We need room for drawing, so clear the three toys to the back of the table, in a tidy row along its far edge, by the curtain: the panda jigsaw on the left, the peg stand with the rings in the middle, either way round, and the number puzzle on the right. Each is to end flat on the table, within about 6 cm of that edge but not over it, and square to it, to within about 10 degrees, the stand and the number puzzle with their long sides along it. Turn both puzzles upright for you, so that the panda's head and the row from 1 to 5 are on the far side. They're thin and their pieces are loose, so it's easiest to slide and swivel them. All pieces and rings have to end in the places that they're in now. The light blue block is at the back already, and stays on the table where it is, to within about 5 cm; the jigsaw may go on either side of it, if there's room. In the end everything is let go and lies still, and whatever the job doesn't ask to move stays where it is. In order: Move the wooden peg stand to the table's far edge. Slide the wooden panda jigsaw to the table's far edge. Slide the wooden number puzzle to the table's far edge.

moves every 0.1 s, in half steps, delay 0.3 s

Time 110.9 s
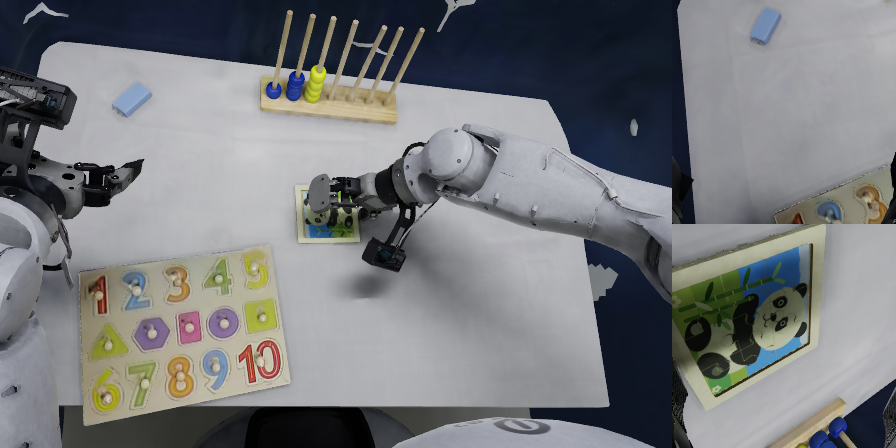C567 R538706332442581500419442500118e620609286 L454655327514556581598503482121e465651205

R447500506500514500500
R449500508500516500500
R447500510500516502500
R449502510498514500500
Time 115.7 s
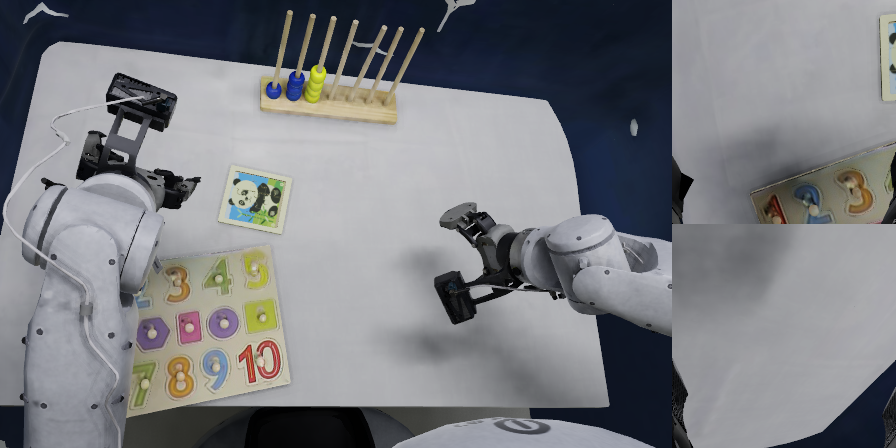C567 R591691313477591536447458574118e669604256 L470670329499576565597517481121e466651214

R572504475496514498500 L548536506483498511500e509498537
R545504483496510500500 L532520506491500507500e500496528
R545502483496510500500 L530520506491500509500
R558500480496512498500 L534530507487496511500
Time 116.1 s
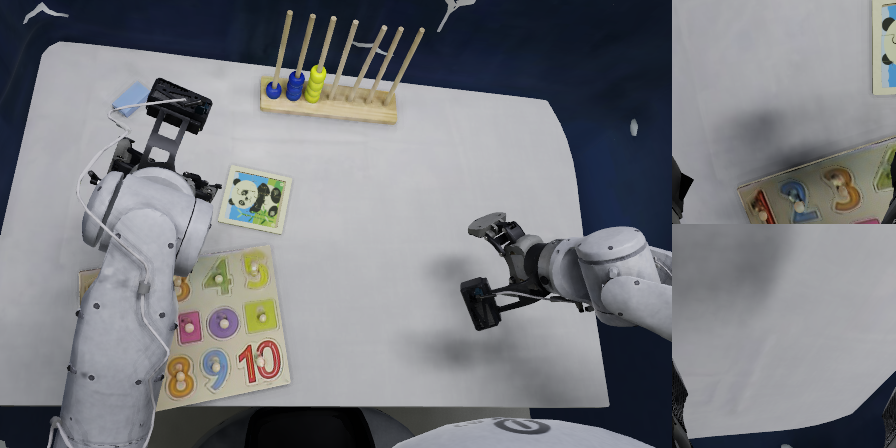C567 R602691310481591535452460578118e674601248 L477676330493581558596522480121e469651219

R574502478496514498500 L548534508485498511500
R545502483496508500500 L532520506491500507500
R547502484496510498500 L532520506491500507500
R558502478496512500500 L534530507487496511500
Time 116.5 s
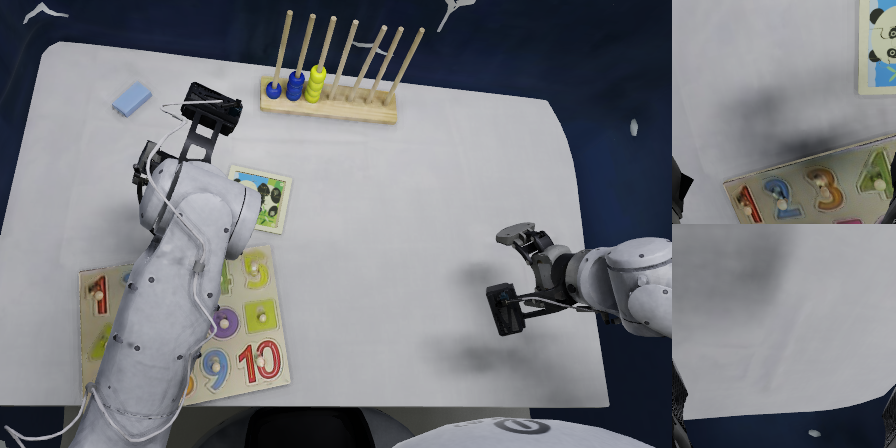C567 R613691306484592535459462583118e678598240 L483682331486585551594527480121e472651225

R572502475496514500500 L546536507485496511500
R547502484496510498500 L530522504489498507500
R545502483496510498500 L534524503490498505500e588502509
R558502480496512500500 L534532503487494509500
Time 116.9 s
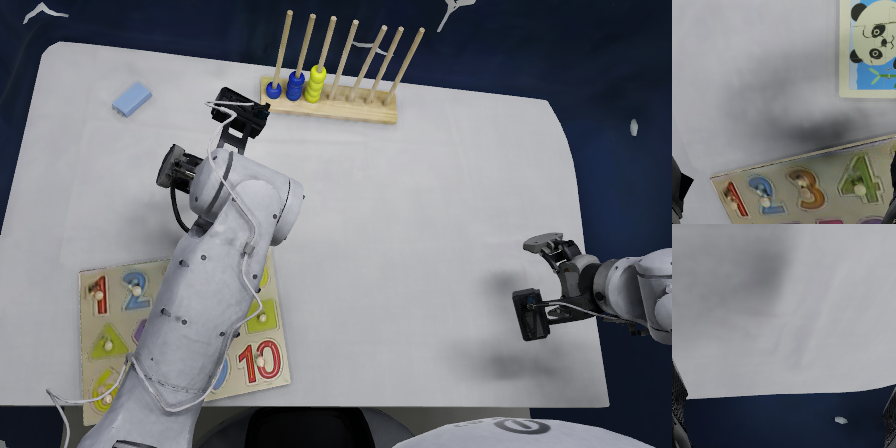C567 R624691302487593533465464587118e680595232 L489687332479587544592533480121e478651231

R570502477496514500500 L546536503485496509500
R551504484496510498500 L530522504490496505500
R543504487496508498500 L524518504492496505500
R539502487498506500500 L520518504493496508500
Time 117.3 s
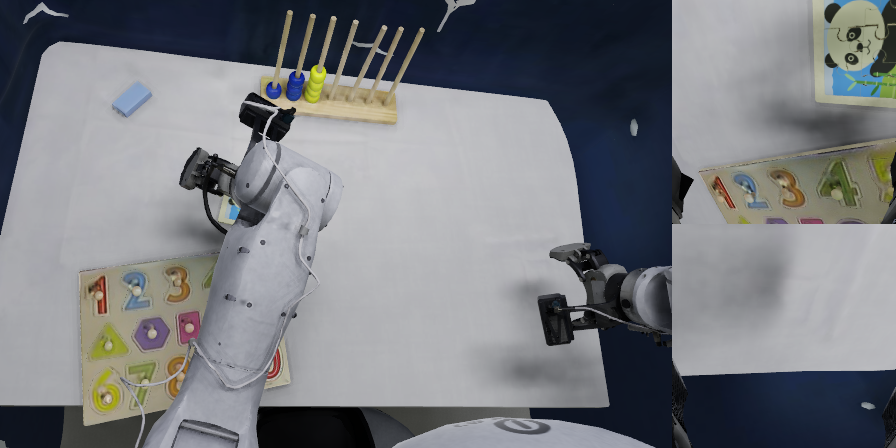C567 R635691299490594532472466590118e681592224 L496693333471589536590538479121e494650235

R541502489498508500500 L522516502494498506500
R531504490498506500500 L518512503494498504500
R525504492498504498500 L516510503
R523502494498504498500 L510508503496498502500
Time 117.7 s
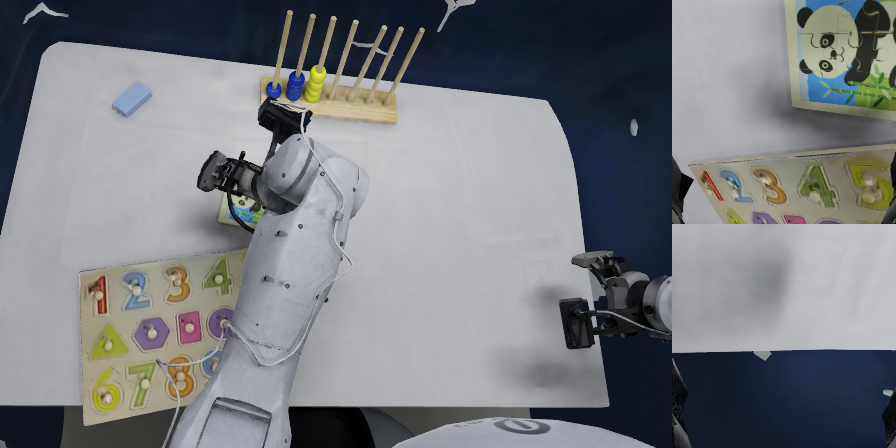C567 R643691296492595531476468592118e682590219 L500697334466589530589541479121e501648239

R519502493 L508506501
R516502495498504500500 L508504503498498504500
R516502495 L506506500
R518502495498504500500 L510506501498500502500
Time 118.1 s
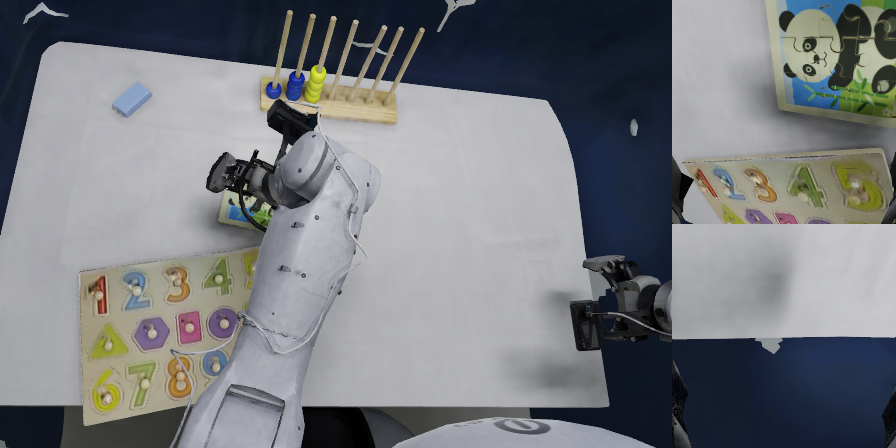C567 R647691295493595530479469593118e682589216 L503699334464589527588542479121e504646241

R516502497 L508504503
R508502499 L506500502
R504500500
hold
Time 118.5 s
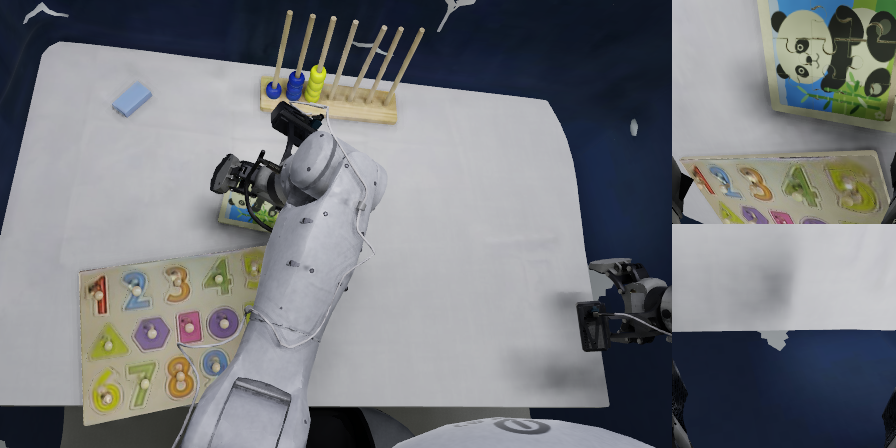C567 R650691294494596529481470594118e682589215 L505700334463589525588543479121e505645242

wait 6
L509510491488500505500
L517520481477502508500
L521518484482502501500
L511520489490500499500
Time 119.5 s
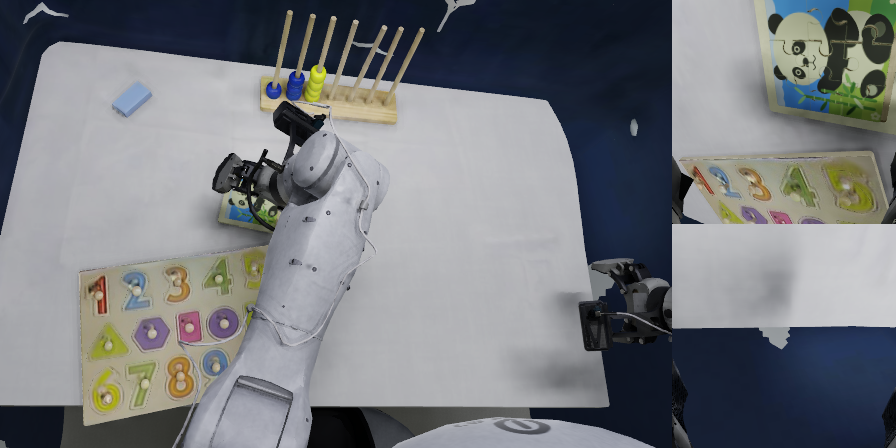C567 R651691294494596529481470594118e682589215 L505700334461589524587544478121e506644243

L502522494494498502500
L502524494
L502518496496500502500
L500514496
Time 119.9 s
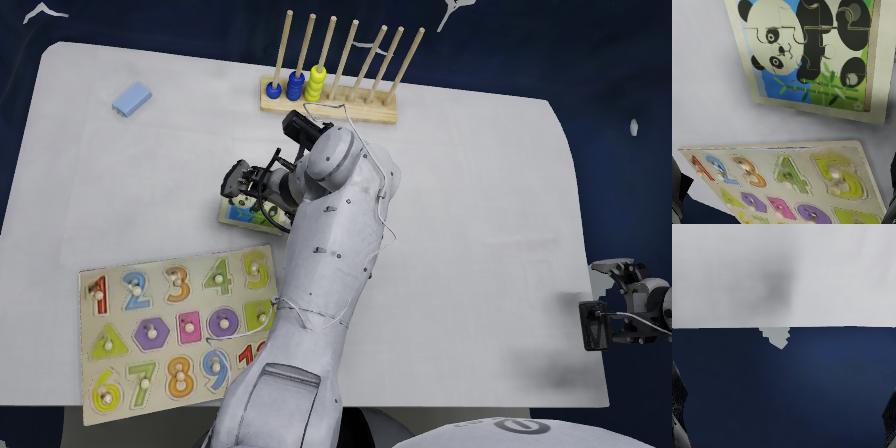C567 R651691294494596529481470594118e682589215 L508704331459590516586544473121e513641245

L500512500
L498512500
L498514498e483502507
L496516498e481502509
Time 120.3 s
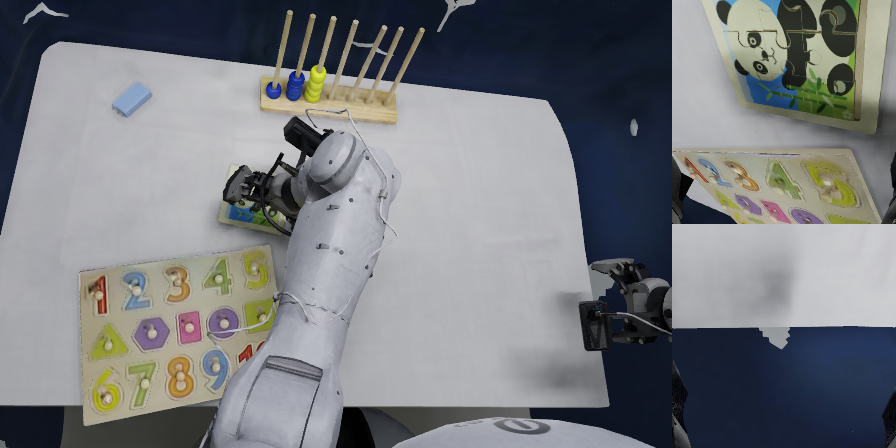C567 R651691294494596529481470594118e682589215 L508707331458590514585544472121e512640247

L492508499
hold
hold
hold
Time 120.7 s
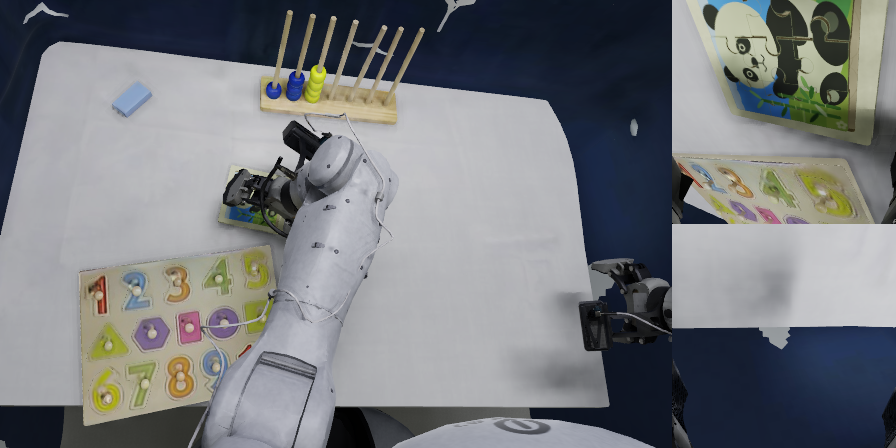C567 R651691294494596529481471594118e682589215 L508710331458590514586544472121e511640248

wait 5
L498500498
L496498498
L480498500
L468498504
L454500503
L450500500
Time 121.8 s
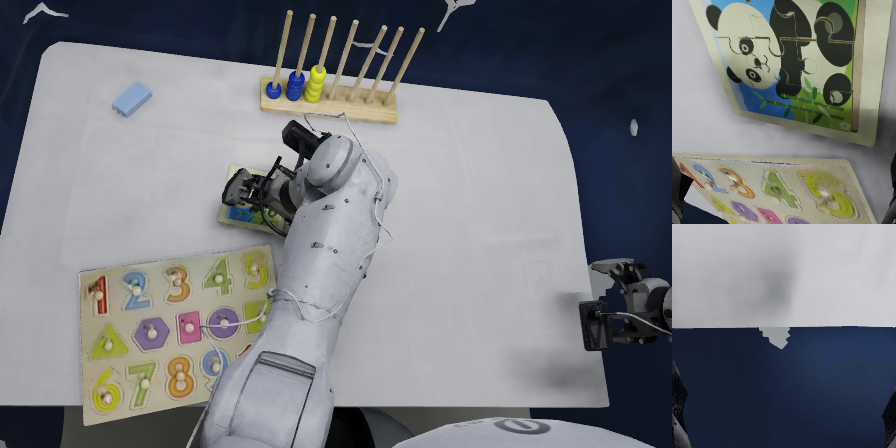C567 R651691294494596529481471594118e682589215 L507710331458590514585544472121e510641248

L447500508500510500500
L451498516500520498500
L454498525500526500500
L455498533500532500500
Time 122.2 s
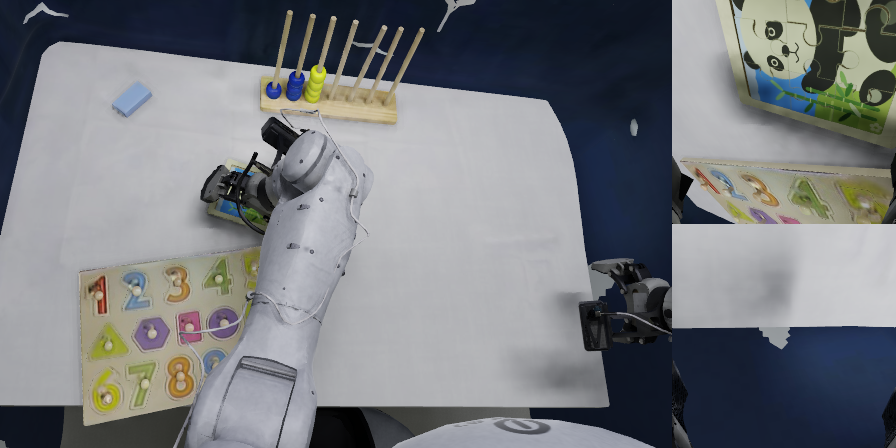C567 R651691294494596529481471594118e682589215 L497710332459590515584544469121e505643246

L461498537500534500500
L459496539502534502500
L463496541502534502500
L465496543500534500500
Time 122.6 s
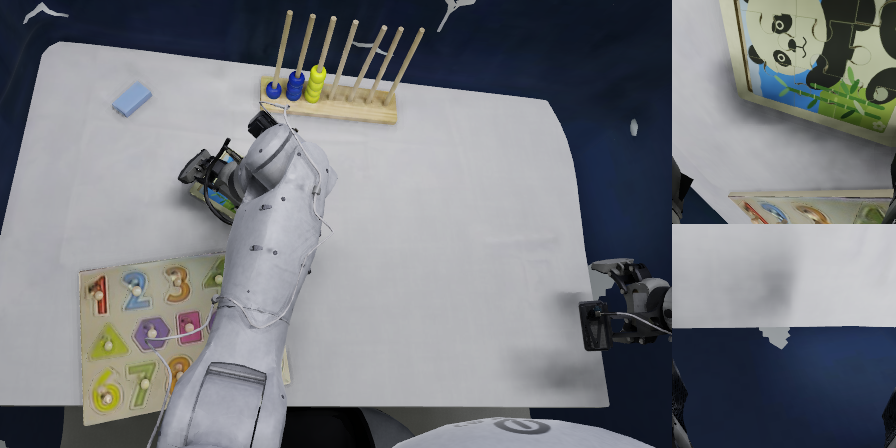C567 R651691294494596529481471594118e682589215 L490710337463590522577543453121e498645246

L470496546500534500500
L470496548500532502500
L476496550500534502500
L476496550500534502500
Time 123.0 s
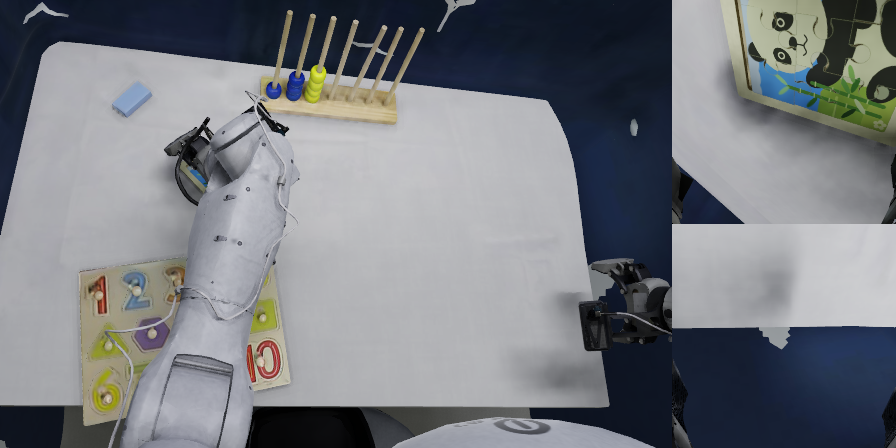C567 R651691294494596529481471594118e682589215 L483710347472590532561543433121e489643249

L480496551500534502500
L482496553500534502500
L487496543500528502500
L487496533500522502500
